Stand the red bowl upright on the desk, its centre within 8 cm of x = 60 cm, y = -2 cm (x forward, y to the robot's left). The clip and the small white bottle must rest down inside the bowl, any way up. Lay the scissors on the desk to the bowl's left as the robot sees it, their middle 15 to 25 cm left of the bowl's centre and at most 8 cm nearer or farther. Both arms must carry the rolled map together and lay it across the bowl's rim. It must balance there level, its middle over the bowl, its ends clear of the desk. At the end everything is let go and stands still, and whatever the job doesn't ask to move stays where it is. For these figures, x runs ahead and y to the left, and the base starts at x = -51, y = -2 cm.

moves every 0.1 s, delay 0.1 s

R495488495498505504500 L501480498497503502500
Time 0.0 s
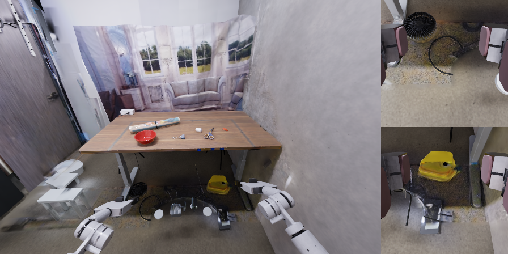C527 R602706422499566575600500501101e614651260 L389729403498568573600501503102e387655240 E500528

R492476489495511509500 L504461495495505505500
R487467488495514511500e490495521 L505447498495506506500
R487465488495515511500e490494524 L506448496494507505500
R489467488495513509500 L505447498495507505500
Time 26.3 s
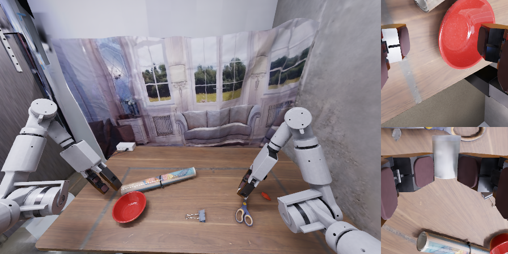C528 R563654360467594495451479415023e608614315 L395650361549586487584450479100e358602310 E500528

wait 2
L501505497500499500460
L503510494500499500460
L504512493500499500485
L503509495500499500480
L503509495500499500506
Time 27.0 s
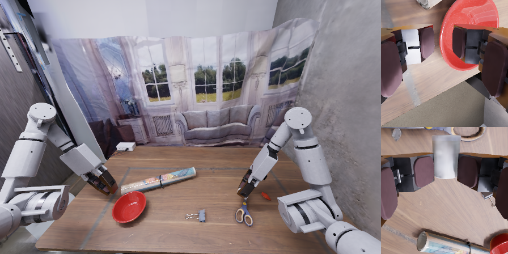C528 R563654360467594495451479415023e608614315 L395654359549586489584450480037e359606308 E500528

L503511495
L503512494
L503510495500499500500
L504509496
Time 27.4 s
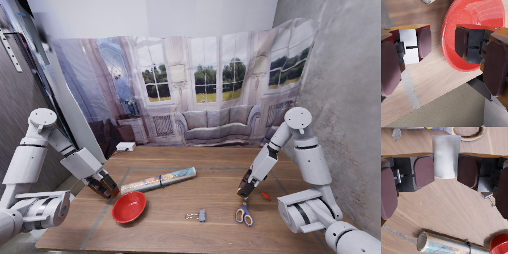C528 R563654360467594495451479415023e608614315 L397658357549587489584450481040e360611306 E500528

L504509496
L504509497
L503509497
L503508497
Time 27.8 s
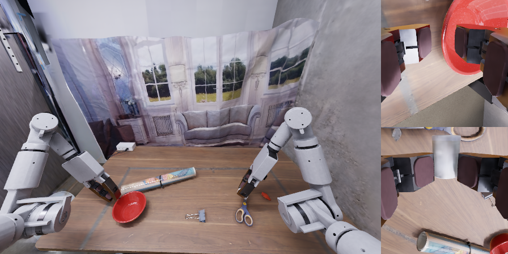C528 R563654360467594495451479415023e608614315 L398662355549587489585450482040e361614304 E500528

L502504498
L502503499
L503505500
L503505499
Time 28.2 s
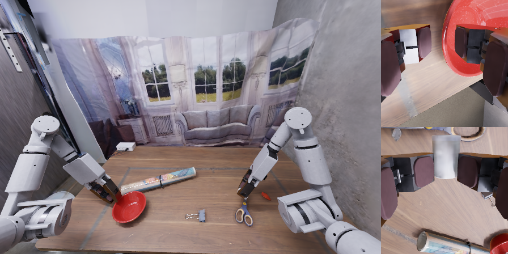C528 R563654360467594495451479415023e608614315 L399664355549586489585450482040e362616303 E500528

L503505499
L502504499
L502504499
L502503499
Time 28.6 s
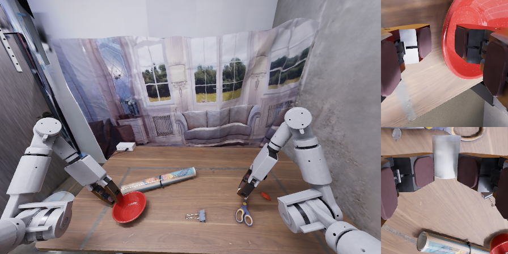C528 R563654360467594495451479415023e608614315 L400666355549586489585450482040e362617302 E500528

L502503499
L502503500
L501503500
L501502499
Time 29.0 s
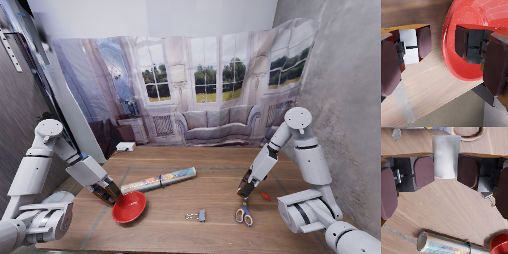C528 R563654360467594495451479415023e608614315 L401667355549586490585450482040e363618302 E500528

L501502499
L502502500
L501502500
L501502500
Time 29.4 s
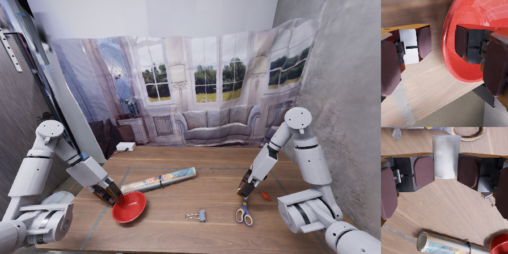C528 R563654360467594495451479415023e608614315 L401668354549586489585450482040e363619301 E500528

L501502499
L502502499
L501501500
L501501500
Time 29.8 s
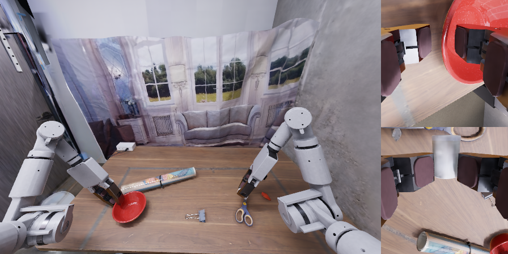C528 R563654360467594495451479415023e608614315 L402669354549586489585450482040e363620301 E500528

hold
L501502500
hold
L500500499500499500467
L500500500500499500467
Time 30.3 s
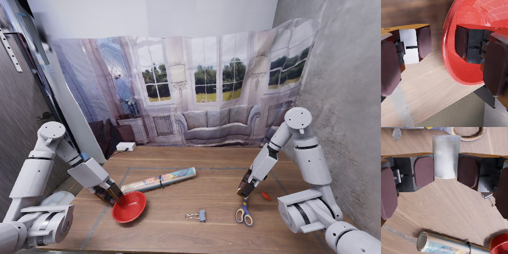C528 R563654360467594495451479415023e608614315 L402669354549587490585450482029e363620301 E500528

L500500500500500500494
hold
L500500500500500500507
hold
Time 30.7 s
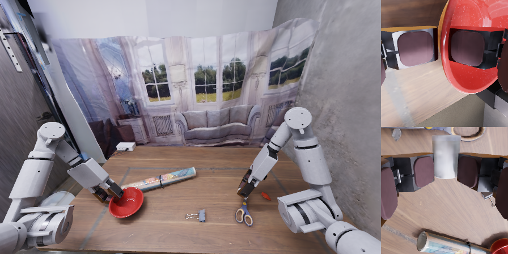C528 R563654360467594495451479415023e608614315 L402670354549587490585450482004e363620301 E500528

hold
hold
hold
hold
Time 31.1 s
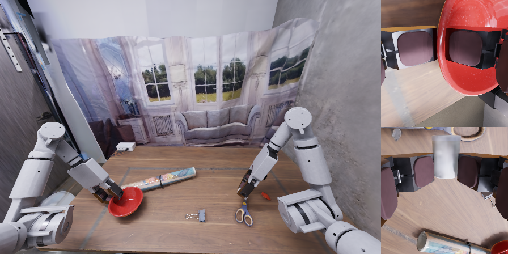C528 R563654360467594495451479415023e608614315 L402670354549587490585450483004e363620301 E500528

hold
hold
hold
hold
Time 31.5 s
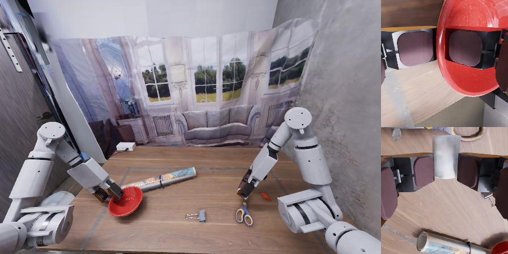C528 R563654360467594495451479415023e608614315 L402670354549587490585450483004e363620301 E500528

hold
L500492500
L500486500
L501476501
L501469501
L500463502
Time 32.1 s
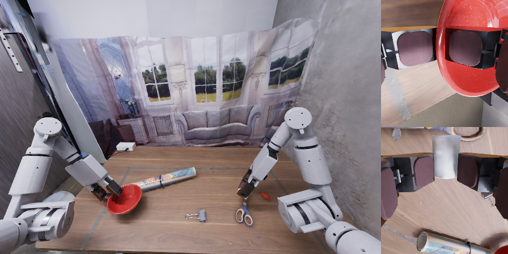C528 R563654360467594495451479415023e608614315 L402663354549587489585450483004e364617303 E500528

L500460501
L500476501
L501493502
hold
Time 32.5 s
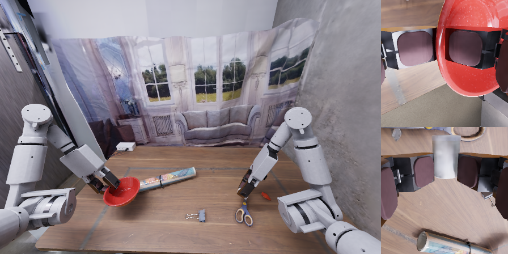C528 R563654360467594495451479415023e608614315 L402651354549587490585450482004e365610308 E500528

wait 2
L509500504e504500501
L534500514499499498500e514498507
L566501526497498497500e528494513
L595501534496497497500e540488518
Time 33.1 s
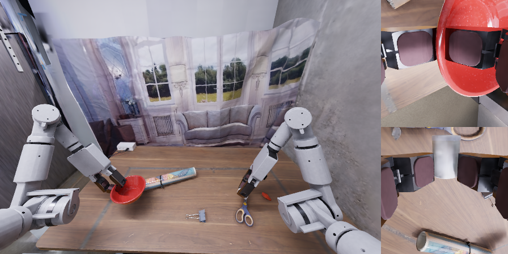C528 R563654360467594495451479415023e608614315 L412651359551586489584448485004e369609310 E500528

L616501535496497498500e550484520
L628501531497497500500e557479519
L631501525499496501500e561476516
L626501517501496502500e560474511
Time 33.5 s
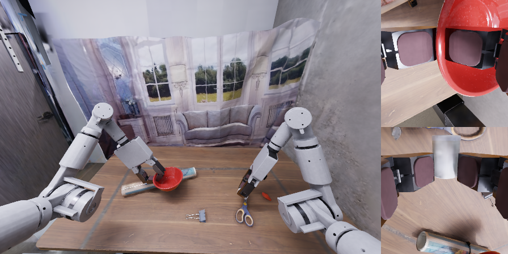C528 R563654360467594495451479416023e608614315 L461652375553584489584446493004e390602318 E500528

L613501511503497503500e556473507
L594500507505497503500e548474503
L570498504504498502500e536480500
L541498501503499501500e523486500
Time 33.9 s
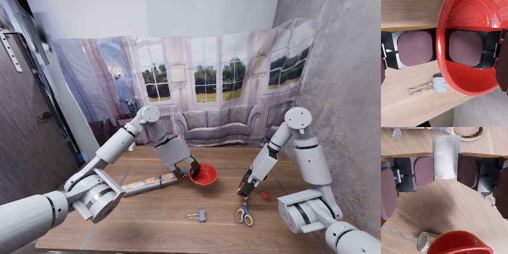C528 R563654360467594495451479415023e608614315 L505653381551586496586449496004e410593321 E500528

L515499500e509495500
L502501500
L500500500
hold
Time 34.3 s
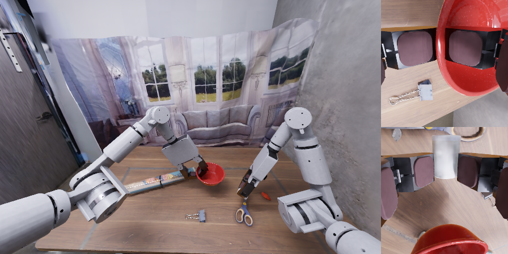C528 R563654360467594495451479415023e608614315 L512652381550586498586450495004e415590321 E500528

hold
L500506500
L500512501
L500515500e491499503
L500510500e489495504
L496511501
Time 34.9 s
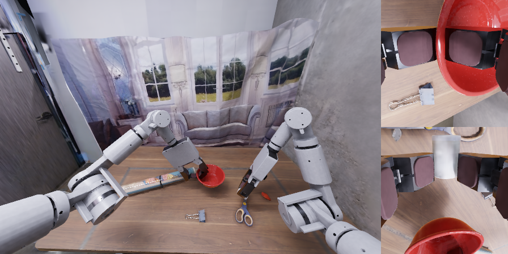C528 R563654360467594495451479415023e608614315 L512657381550586498586449495004e413592321 E500528

L499512500
L500514500e495499502
L500510500e494495503
L498510501e497496502
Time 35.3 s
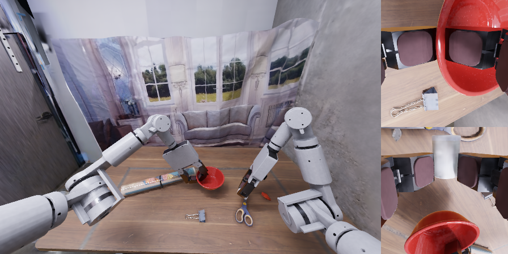C528 R563654360467594495451479415023e608614315 L512662381550586498586449495004e410593322 E500528

L499513500
L499514500500500501500
L500510499e499497501
L500508500e496496502
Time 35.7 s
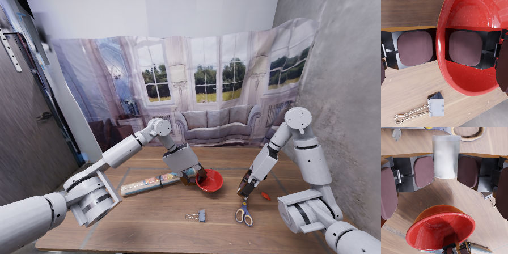C528 R563654360467594495451479415023e608614315 L512667382550587498587450496004e408594322 E500528

L499509501
L499508500
L501506499
L501505500
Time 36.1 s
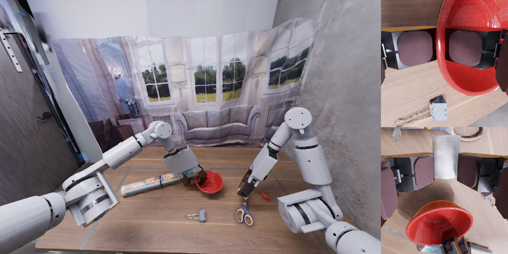C528 R563654360467594495451479415023e608614315 L512670382550587498587450496004e407594322 E500528

L500504500e496494503
L499501500500500500531e494492504
L497500501500500500531
L499498500500500500512
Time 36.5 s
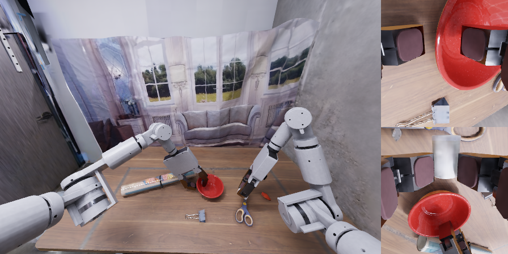C528 R563654360467594495451479415023e608614315 L512671381550587498587450495030e405593322 E500528

hold
L500499500
L500499500
L495490501500501500500
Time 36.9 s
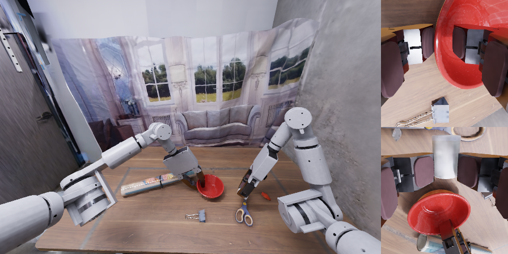C528 R563654360467594495451479415023e608614315 L512671382550587498587450495035e405593323 E500528

L490482501e492487505
L487469499501503501540
L486462495502505501540
L496455487503506501529
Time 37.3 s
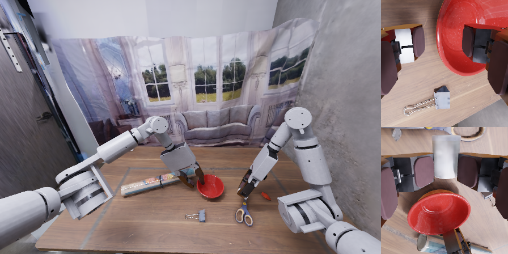C528 R563654360467594495451479415023e608614315 L507662380549587496587451492068e402588324 E500528

L503454479504508502515
L504472486503505501505
L502492497
hold
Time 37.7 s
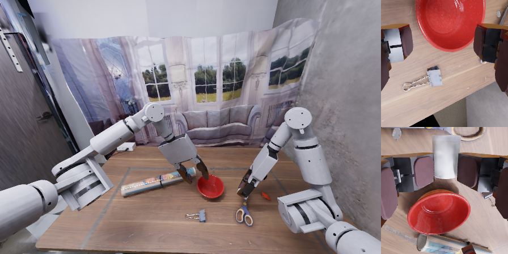C528 R563654360467594495451479415023e608614315 L508647375547588496586453483090e401581326 E500528

hold
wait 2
L500501497501503500500e502499500
L503503490504509502500e506499500
L507506482508517504500e513497499
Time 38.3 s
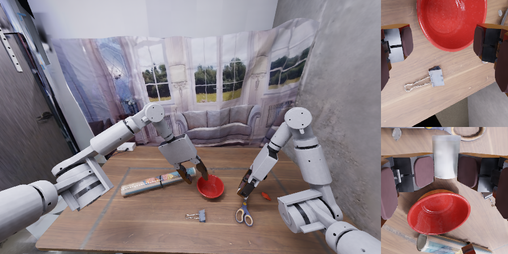C528 R563654360467594495451479415023e608614315 L508648374546588496586454480090e402581326 E500528

L511508474511525505500e518496499
L511509469513530507500e522496498
L511509466514534508500e525495497
L511509465514537507500e525495496
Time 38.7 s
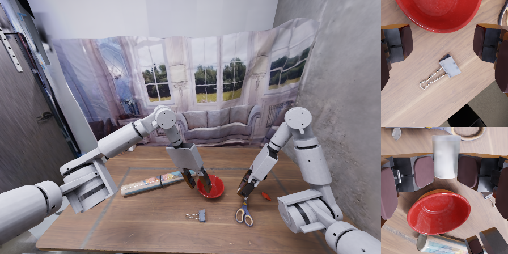C528 R563654360467594495451479415023e608614315 L512652363536593495574468441090e409580325 E500528

L509508466514537507500e524496495
L508506469513536507500e524495495
L507504473512533507500e523494494
L505503479510527506500e519495495
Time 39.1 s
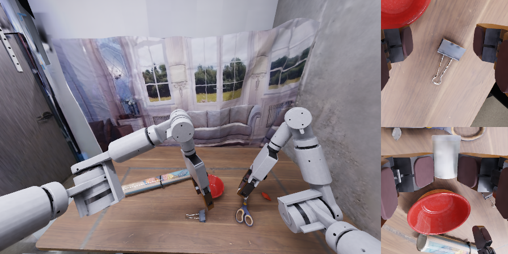C528 R563654360467594495451479415023e608614315 L515656349523597498533490406090e419579323 E500528

L503502484507521505500e515497496
L502501491504513503500e509498497
L502500496501504501500e503499499
hold
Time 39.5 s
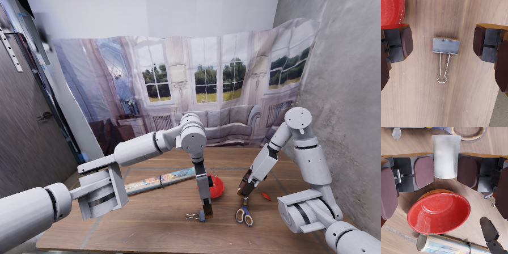C528 R563654360467594495451479415023e608614315 L516656344517599501508500400090e425577322 E500528

hold
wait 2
L498505499500502500485
L496511498500503500485
L495512498500502500500e501525495
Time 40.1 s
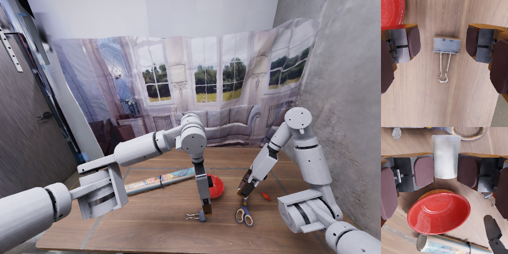C528 R563654360467594495451479415023e608614315 L516657344517599501506500400072e424578322 E500528

L495512498500502500500e503530493
L499514494500503499500
L497513496
L496513498500502500500
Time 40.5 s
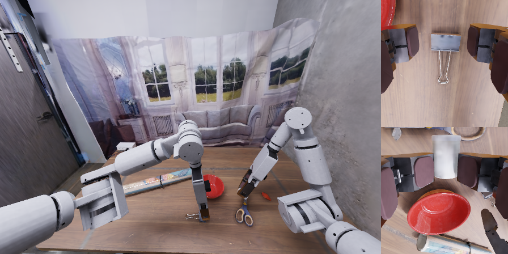C528 R563654360467594495451479415023e608614315 L514663343517599501502501400074e424587320 E500528

L497514499e501517494
L497514499500501500500e503519493
L500514497
L500514499
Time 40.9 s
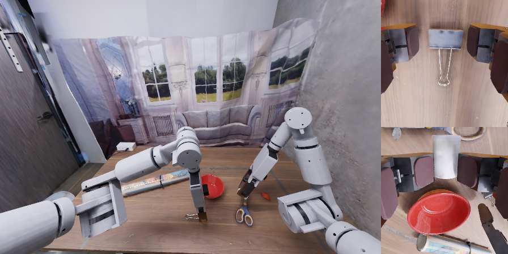C528 R563654360467594495451479415023e608614315 L513668343517598501501501400074e423593318 E500528

L499513499
L499510499
L500508500
L500506500e504509495
